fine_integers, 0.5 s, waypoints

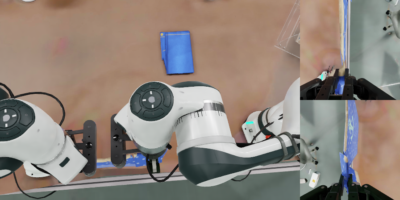R -114 10 483, -17 2 -98, 98 2 -17, 12. L -115 228 498, -16 0 -99, -99 0 16, 12. Camera -153 14 1202, 27 -2 -96, -8 -100 -1
-11433,962,48266,-21078,-21371,1641,1244,-11488,22756,49751,21391,-21438,-1713,1155

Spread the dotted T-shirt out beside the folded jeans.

-11852,505,48521,-21164,-21454,1929,5,-12295,23030,50101,21469,-21192,-1827,0
